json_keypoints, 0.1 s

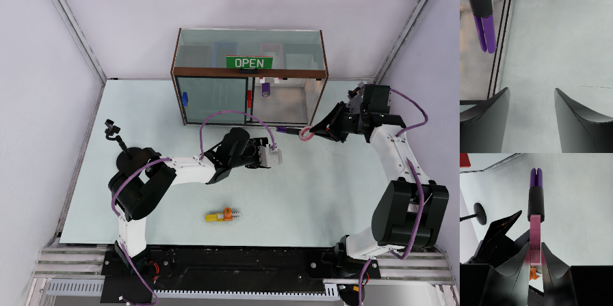R 364 -231 193, 56 53 -64, -19 -67 -72, 10. L 353 -84 93, 45 -79 -42, -80 -14 -59, 45. Camera -169 6 955, 51 2 -86, 2 -100 -2
{"right": {"points": [297.4, -294.3, 269.5, 367.3, -221.0, 203.4, 361.5, -241.0, 181.9]}, "left": {"points": [299.4, 11.1, 143.3, 327.3, -88.4, 74.0, 379.4, -78.9, 112.3]}}

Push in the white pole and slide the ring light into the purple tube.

{"right": {"points": [323.8, -263.6, 279.3, 418.2, -219.1, 219.4, 417.1, -235.8, 208.5]}, "left": {"points": [291.9, 49.9, 160.8, 318.1, -57.4, 103.6, 368.4, -47.1, 145.4]}}
